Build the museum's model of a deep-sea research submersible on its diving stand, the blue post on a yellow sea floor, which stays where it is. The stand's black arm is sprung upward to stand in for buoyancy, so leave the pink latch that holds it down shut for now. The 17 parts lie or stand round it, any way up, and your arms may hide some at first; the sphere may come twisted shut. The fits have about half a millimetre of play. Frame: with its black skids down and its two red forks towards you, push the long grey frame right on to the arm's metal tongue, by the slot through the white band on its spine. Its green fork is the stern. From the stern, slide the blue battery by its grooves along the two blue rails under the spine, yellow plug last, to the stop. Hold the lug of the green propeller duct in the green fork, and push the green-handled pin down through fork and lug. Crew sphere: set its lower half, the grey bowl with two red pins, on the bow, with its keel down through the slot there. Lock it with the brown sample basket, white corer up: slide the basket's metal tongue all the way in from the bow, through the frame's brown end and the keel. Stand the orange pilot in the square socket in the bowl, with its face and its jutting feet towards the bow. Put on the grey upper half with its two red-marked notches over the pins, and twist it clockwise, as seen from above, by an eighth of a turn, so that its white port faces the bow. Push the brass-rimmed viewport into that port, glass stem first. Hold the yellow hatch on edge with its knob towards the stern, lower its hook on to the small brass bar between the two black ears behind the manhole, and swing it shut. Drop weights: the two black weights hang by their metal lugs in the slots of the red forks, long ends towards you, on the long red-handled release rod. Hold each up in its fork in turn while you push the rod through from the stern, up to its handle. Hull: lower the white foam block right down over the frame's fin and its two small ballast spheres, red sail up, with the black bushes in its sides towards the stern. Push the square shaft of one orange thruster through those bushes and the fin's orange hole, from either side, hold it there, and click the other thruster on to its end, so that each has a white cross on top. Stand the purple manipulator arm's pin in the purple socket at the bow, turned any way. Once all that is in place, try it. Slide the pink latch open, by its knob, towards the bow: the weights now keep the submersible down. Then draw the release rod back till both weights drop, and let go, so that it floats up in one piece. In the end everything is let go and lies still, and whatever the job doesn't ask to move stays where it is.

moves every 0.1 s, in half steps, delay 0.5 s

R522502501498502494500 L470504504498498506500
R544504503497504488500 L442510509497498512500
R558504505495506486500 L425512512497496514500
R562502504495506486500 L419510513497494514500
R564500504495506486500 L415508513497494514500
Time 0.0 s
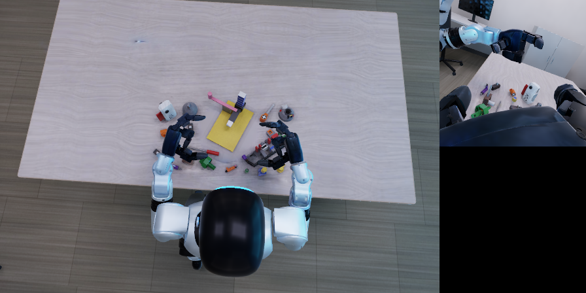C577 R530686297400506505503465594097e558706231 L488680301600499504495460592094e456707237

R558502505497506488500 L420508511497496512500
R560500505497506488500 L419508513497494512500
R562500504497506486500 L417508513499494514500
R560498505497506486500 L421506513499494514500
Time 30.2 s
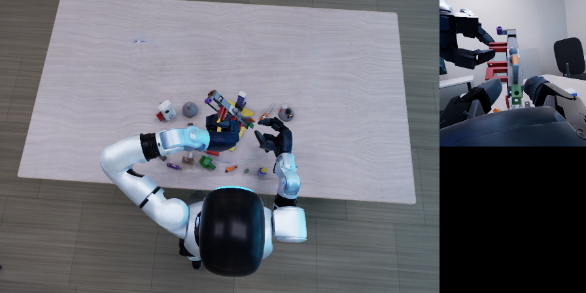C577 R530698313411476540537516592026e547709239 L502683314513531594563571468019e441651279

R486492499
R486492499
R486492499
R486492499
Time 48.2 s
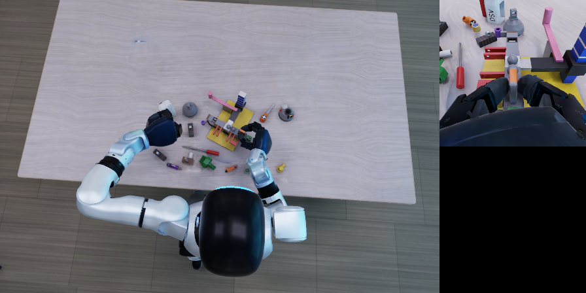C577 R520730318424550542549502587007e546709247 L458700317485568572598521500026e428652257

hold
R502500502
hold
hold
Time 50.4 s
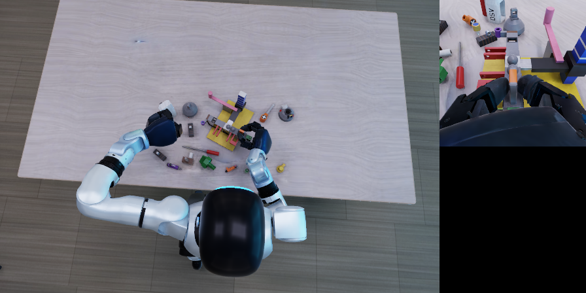C577 R520730318425551542549500587007e546709247 L458700317485568572598521500026e428652257

hold
R502500502
R500500502
hold
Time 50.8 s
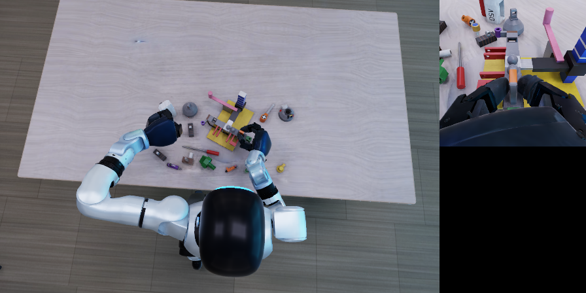C577 R519730317425551543550500587007e546709246 L458700317485568572598521500026e428652257

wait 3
R500498502502498502496
R498498504
R500500504
R502500504
R502500504
R502498504
R502498504
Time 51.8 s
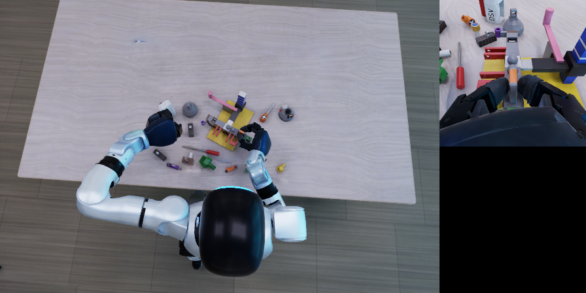C577 R519730318425551543549499587007e546709247 L458700317485568572598521500026e428652257

R504498504
R504498506
R506496506
R500500500
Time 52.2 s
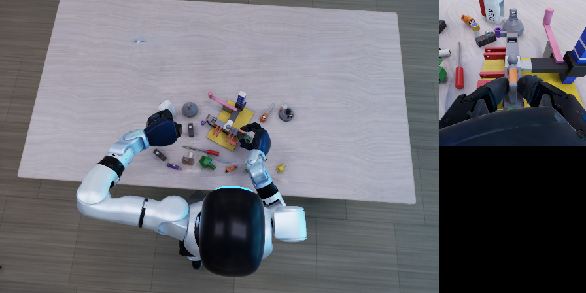C577 R519730318425551543549499587007e546709247 L458700317485568572598521500026e428652257

R500500500
hold
hold
hold
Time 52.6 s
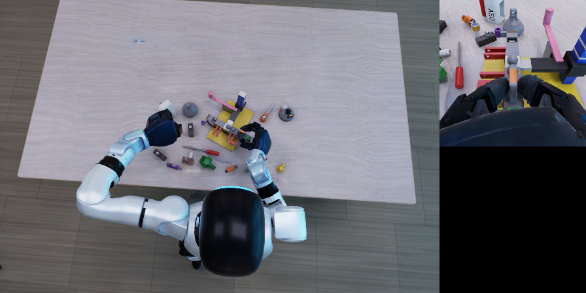C577 R519730318425550542549500587007e546709247 L458700317485568572598521500026e428652257

R498502496
R496502492
R495502490498500500496
R495502488
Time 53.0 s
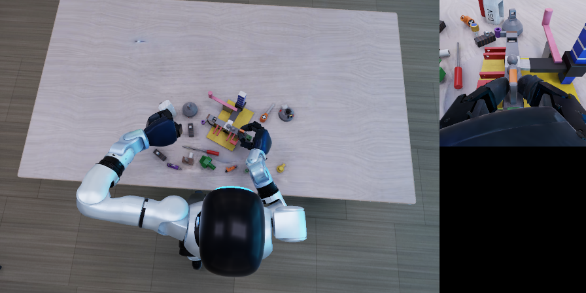C577 R520730318425550543549499587007e546709247 L458700317485568572598521500026e428652257

R498502492
R500502496
R502502500
R504502502
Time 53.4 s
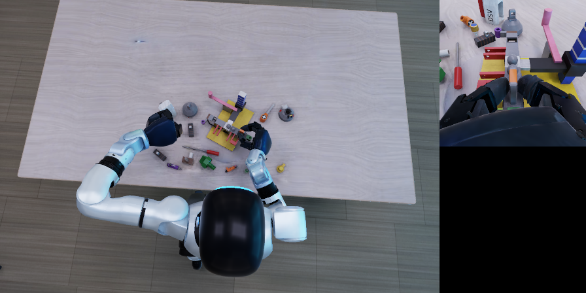C577 R519730318425550543550499587007e546709247 L458700317485568572598521500026e428652257

R504502502
hold
hold
hold
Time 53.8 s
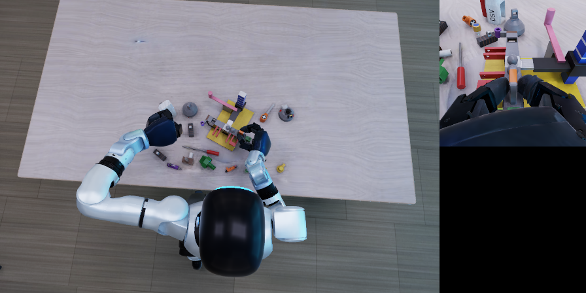C577 R519730317425550543549500587007e546709246 L458700317485568572598521500026e428652257

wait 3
R502502502
R502502504
R502500504
R504500504
R506500504
R506500506
R500500500
R500500500500500500496
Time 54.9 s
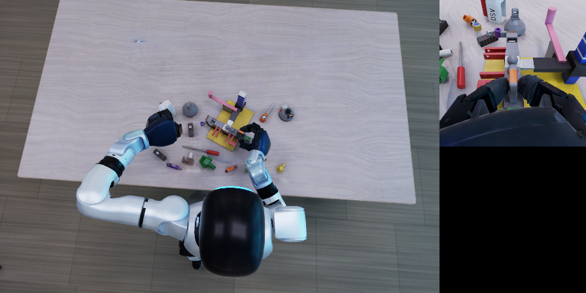C577 R519731318424550542548500588007e546709247 L458700317485568572598521500026e428652257

hold
hold
R500498500
R498494498502504500496
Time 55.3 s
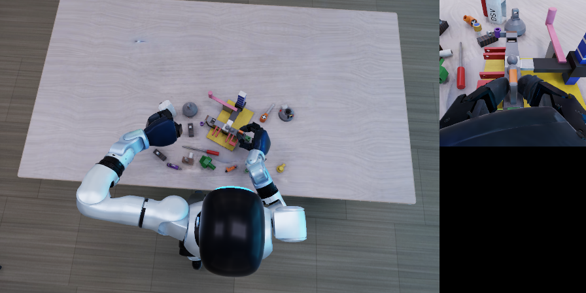C577 R519731318424550541548500588007e546709247 L458700317485568572598521500026e428652257

R498496498
hold
hold
hold
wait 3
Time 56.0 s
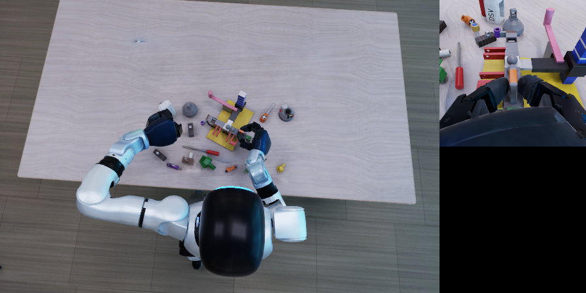C577 R519730318425551543550499587007e546709247 L458700317485568572598521500026e428652257

hold
R500498502
R500496504
R500496504
R500498504
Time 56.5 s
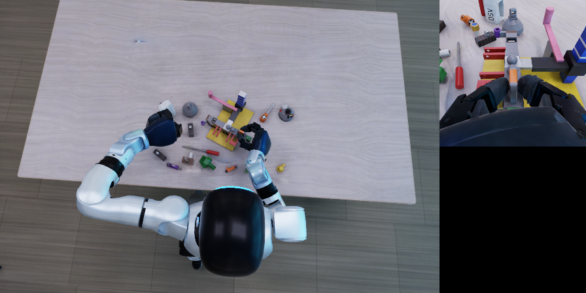C577 R519730318425550543550499587007e545709247 L458700317485568572598521500026e428652257

R500498504
R500498504
R500498506
R502500506
R502500506
R502500506
R502500506
R502498508
R502498508
R505498510
R505500510
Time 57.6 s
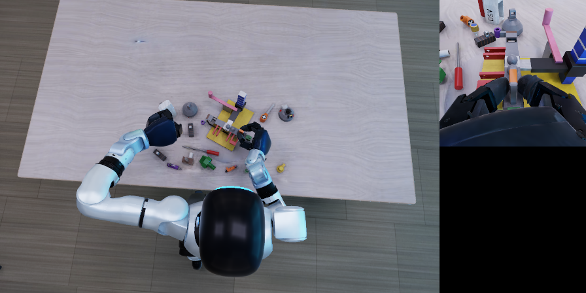C577 R519730318425551543550499587007e545709247 L458700317485568572598521500026e428652257

R507500510
R507500510
R505498510
R505498510
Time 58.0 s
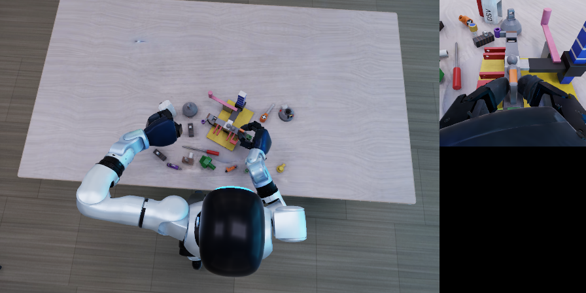C577 R520730319426551543550499587007e545709248 L458700317485568572598521500026e428652257

R502498508
R502498508
R502498506
R502498506
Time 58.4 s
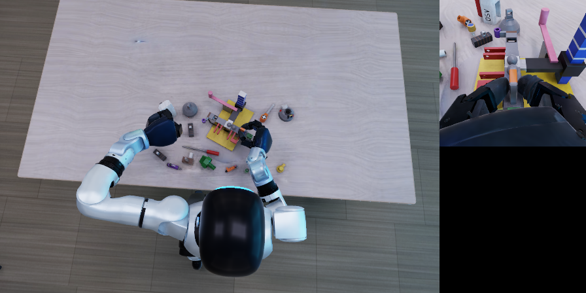C577 R520730320425550543550499587007e546709248 L458700317485568572598521500026e428652257

R502498506
R502498508
R502498508
R502498508
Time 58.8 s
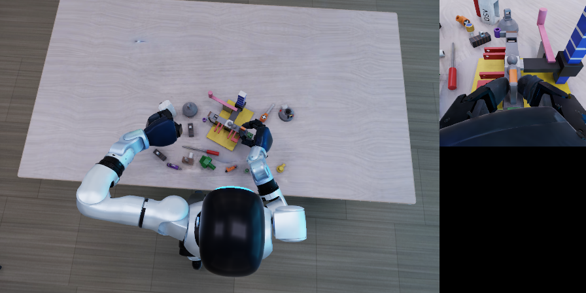C577 R521730321425550543550500587007e546709249 L458700317485568572598521500026e428652257

R502498506
R502498506
R502498504
R502498504
R500498504
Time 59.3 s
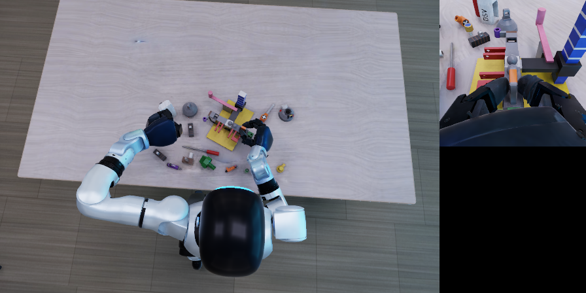C577 R521730321425550543550500587007e546709250 L458700317485568572598521500026e428652257

R500498504
R500498504
R502498504
R502498504
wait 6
R500498502500500500517
R500498502500500500517
R500500500500500500514
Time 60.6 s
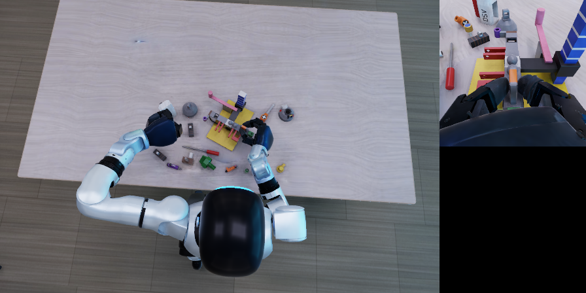C577 R521730322425550543550500587007e546709250 L458700317485568572598521500026e428652257

R500506496498500500509
R500506496498500500507
R502508494496500500506
R502508494496500500505
R502508494496500500505
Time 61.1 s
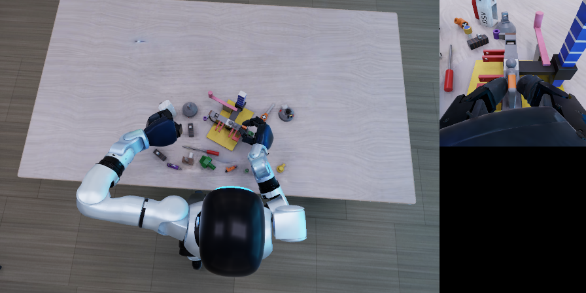C577 R521729323425549543550499587012e546709251 L458700317485568572598521500026e428652257

R502508496496500498505
R502508494496500498505
R504508494496500498505
R504508494496500498505
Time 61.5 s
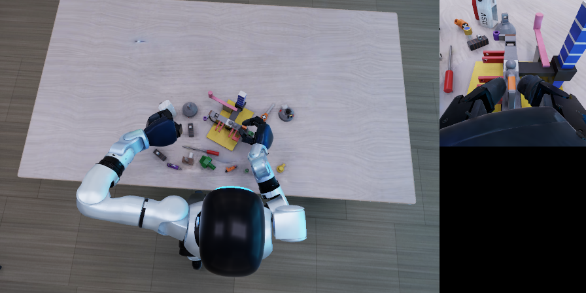C577 R521729323424549543549499587014e546709251 L458700317485568572598521500026e428652257

R502510494496500498505
R502510494
R502510494
R502510494
R502510494
R502510494
R502510494
R502508496
R502506498
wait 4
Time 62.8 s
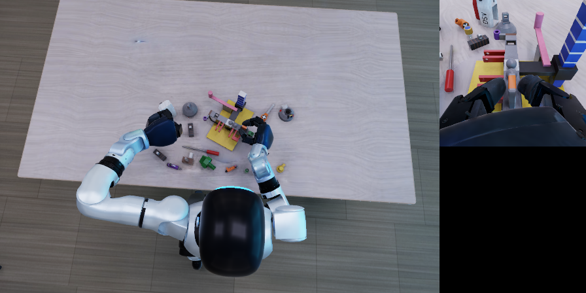C577 R521729323424550543549500587014e546709251 L458700317485568572598521500026e428652257

R516490491
R529482482
R533468474506496494500
R530458472509492489500
R520456473517484479500
R513460475518478473500
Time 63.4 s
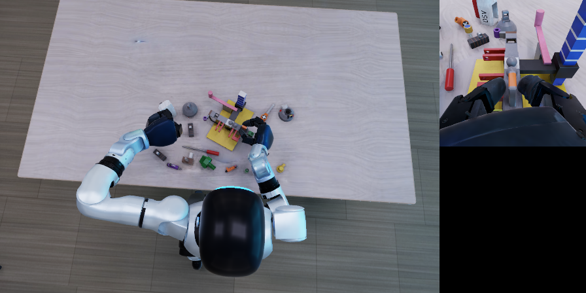C577 R522730322425550542549500587015e548709250 L458700317485568572598521500026e428652257

R507464476522474469500
R506466474522474467500
R504468474522474469506
R507470476522476469506
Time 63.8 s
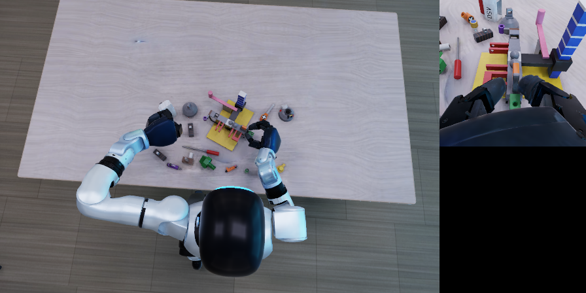C577 R528724317426554541545494589015e554708246 L458700317485568572598521500026e428652257

R507472476522476469507
R507474476524476469506
R507476476524474469507
R507480476524474469507
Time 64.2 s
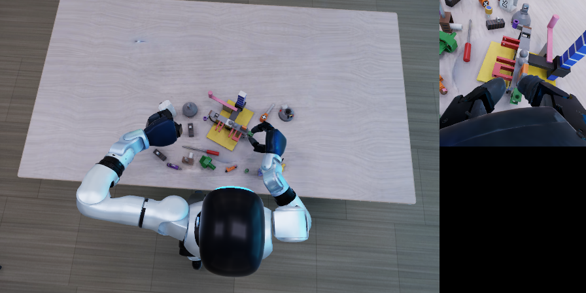C577 R529720312432564536527476593015e562705244 L458700317485568572598521500026e428652257

R509480475524476469508
R507482476524476469507
R509484477524476469507
R509484477524474467507
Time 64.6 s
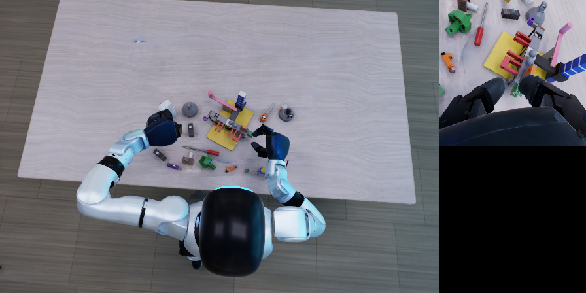C577 R531716308440572533506462592017e570700242 L458700317485568572598521500026e428652257

R509486477524474467508
R507488476526474468507
R507490476526476468508
R509492477524474469507
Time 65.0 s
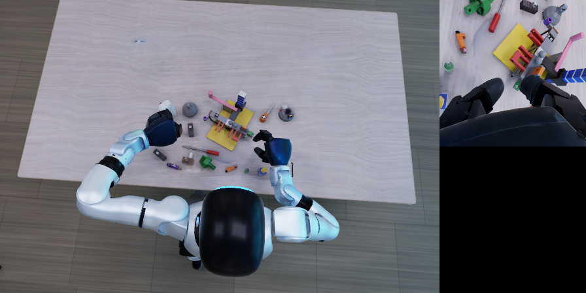C577 R532715303449579533483453586019e577694239 L458700317485568572598521500026e428652257

R509492477524474467508
R509494477524474467507e513468487
R509496477524476467507
R511496479526474466507
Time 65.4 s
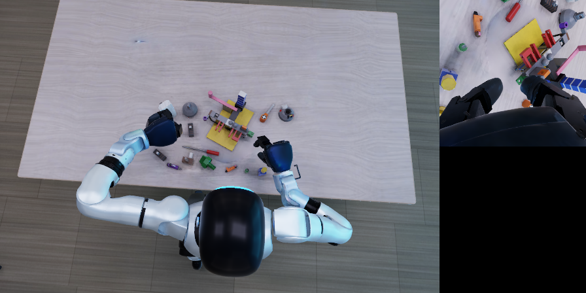C577 R533714298460584536460448576022e582687238 L458700317485568572598521500026e428652257

R513496481526474464508
R511500477524474467507
R511506475524474467506
R511508475524474467505
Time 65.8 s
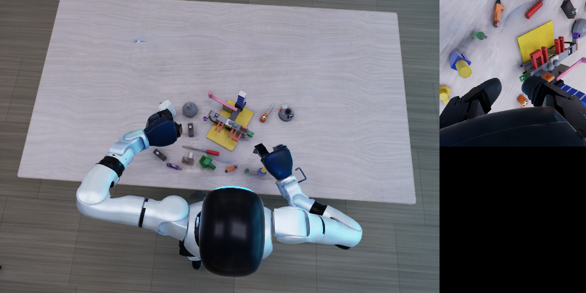C577 R534714293470587540439450562025e585681237 L458700317485568572598521500026e428652257

R511512475522474465505
R509512475522474465505
R511516475522474465505
R511518475522474467505
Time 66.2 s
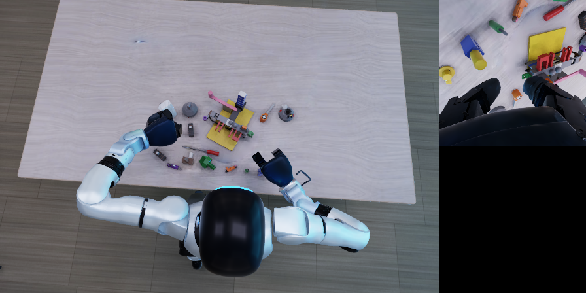C577 R536714289480585548421457544028e586676236 L458700317485568572598521500026e428652257

R513522475522474465505
R513526475522474465505
R513526477522474465505
R511524481520478469505
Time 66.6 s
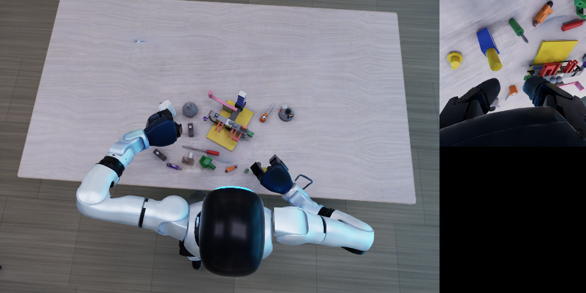C577 R537717284489582556408470525028e587674235 L458700317485568572598521500026e428652257

R509518485515484477505
R508518494509490485500
R506518498505496490500
R506520500502498494500
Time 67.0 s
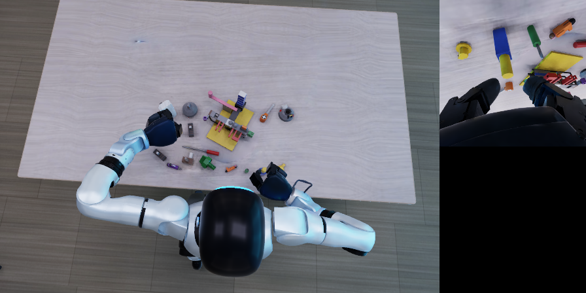C577 R538720280495576565401487507028e587673235 L458700317485568572598521500026e428652257

R506520502502496494500
R506520504502496494500
R504514502502496494500
R504508498
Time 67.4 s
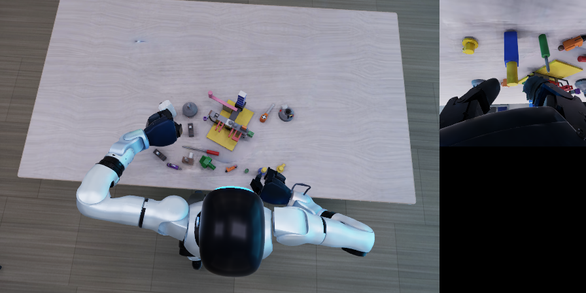C577 R539724278497572569400497499028e587674235 L458700317485568572598521500026e428652257

R506504496
R508504498
R506502502
R506500502
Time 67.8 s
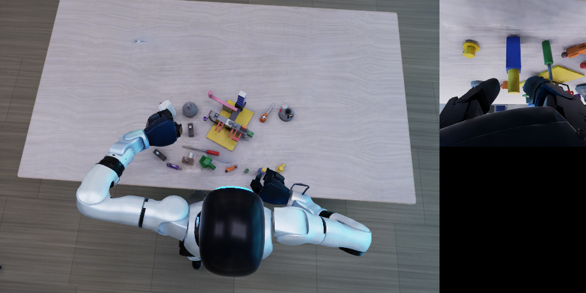C577 R539726279497571570400500496028e587676235 L458700317485568572598521500026e428652257

R506500502
R506500502
R506500502
R506500502
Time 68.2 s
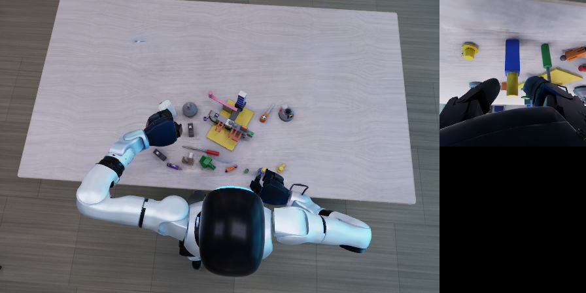C577 R539727278497571570400500495028e587676236 L458700317485568572598521500026e428652257

R506500502
R506500502
R506500502
R504500502
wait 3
R502508508
R503514512
R503518514
R502512508
R500510508
R499510510
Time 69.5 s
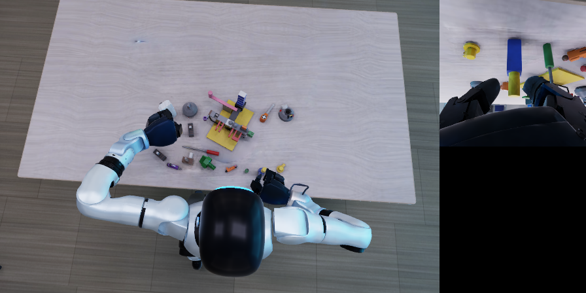C577 R540727279498571570400501496028e587676236 L458700317485568572598521500026e428652257

R497512512e499508518
R499512512e499508520
R498512508
R502512502
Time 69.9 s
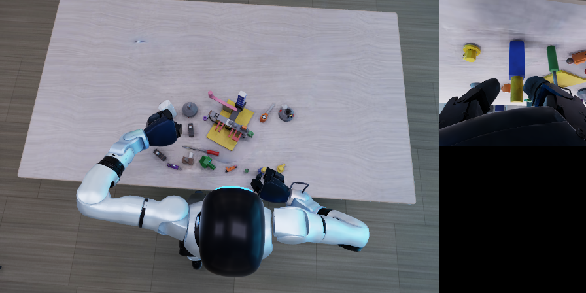C577 R540729280498571570400502496028e586678237 L458700317485568572598521500026e428652257

R498506502
hold
hold
hold
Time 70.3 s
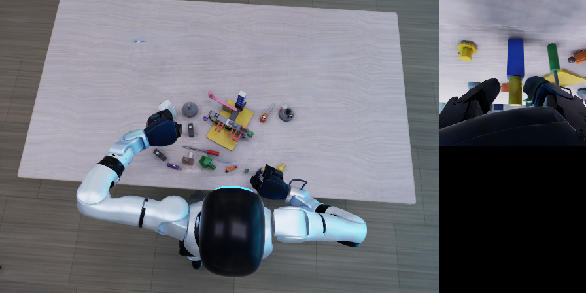C577 R540731283498571571400502495028e586679239 L458700317485568572598521500026e428652257

R496500500498498500500
R496500500
R496500498498498500469
R498498498498500500469
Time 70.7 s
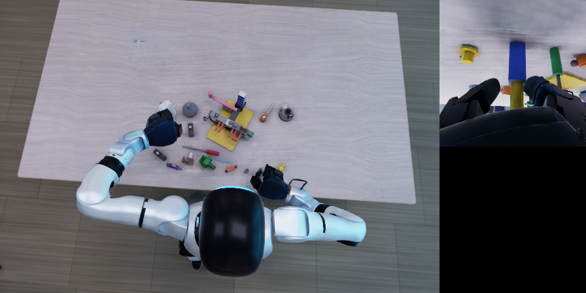C577 R540732283498571571400502496028e586680240 L458700317485568572598521500026e428652257

R498498500498500500479
R500500500498500500488
R500500500500500500488
R500500500500500500488
hold
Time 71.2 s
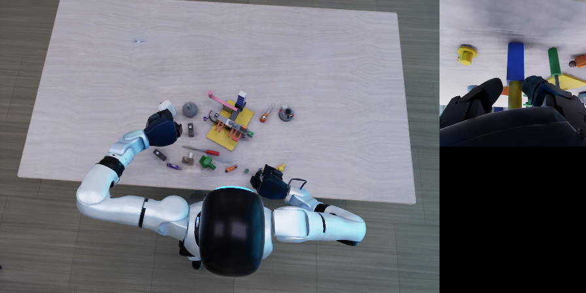C577 R540732283498571570400502495015e586680240 L458700317485568572598521500026e428652257

hold
hold
hold
R500480500
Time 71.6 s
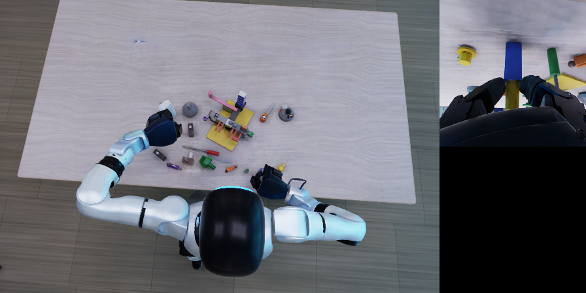C577 R539732283498572569400501495015e586679240 L458700317485568572598521500026e428652257

R500462500
R500450504496506506490
R498448508493512512490
R501462512489522523490
R503476514486528527490
R503488516484530531490
R503490518484530531490
R505492518484532531490
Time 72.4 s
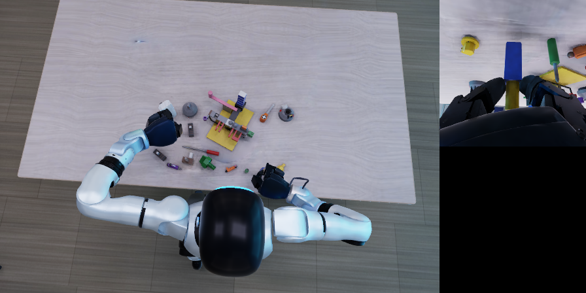C577 R540725283498573568400500497015e587675240 L458700317485568572598521500026e428652257

R505494518484532531490
R505496518484532531490
R505498518484530531490
R505500518484530531490
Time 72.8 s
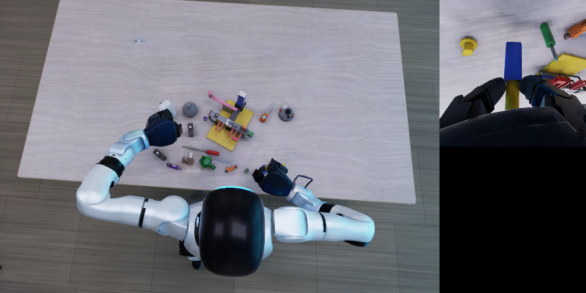C577 R541723285497579561402485514015e588673240 L458700317485568572598521500026e428652257

R505500518484530531490
R505500518484532531490
R505500518486532531490
R505502518486532531490
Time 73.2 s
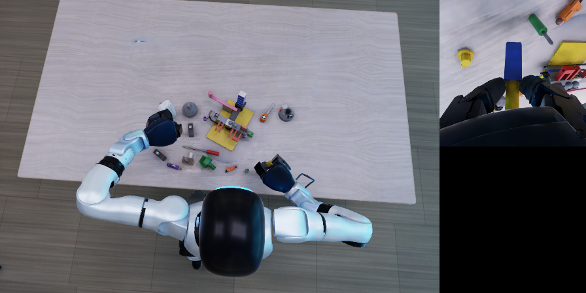C577 R542723288493585553411471535015e587676239 L458700317485568572598521500026e428652257

R507504520486530529490
R507504520484530529490
R507504520484530529490
R507504518484530531490
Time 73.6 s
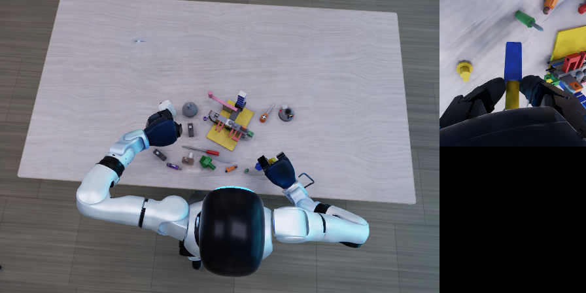C577 R542724290487588545426461554015e586678239 L458700317485568572598521500026e428652257

R505506518484530531490
R507506518486530529490
R509506520486530529490
R511510519484530527490
